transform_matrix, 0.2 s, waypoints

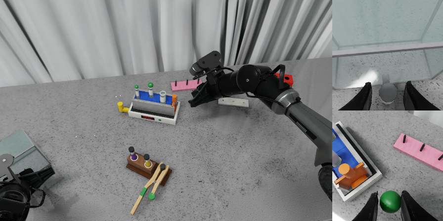R 473 -113 117, 56 38 -74, 55 -84 -1, 21. L 288 391 62, 66 38 -65, 50 -87 0, 34. Camera 8 50 657, 60 -8 -80, -14 -99 0
right matrix: 0.619 0.550 0.561 0.473 0.398 -0.835 0.379 -0.113 0.677 -0.012 -0.736 0.117; gripper: 0.021
left matrix: 0.562 0.496 0.662 0.288 0.321 -0.869 0.378 0.391 0.763 0.000 -0.647 0.062; gripper: 0.034

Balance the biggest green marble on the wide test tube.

right matrix: 0.524 0.606 0.598 0.470 0.388 -0.795 0.466 -0.073 0.758 -0.012 -0.652 0.135; gripper: 0.015
left matrix: 0.561 0.497 0.662 0.288 0.322 -0.868 0.379 0.391 0.762 0.000 -0.647 0.062
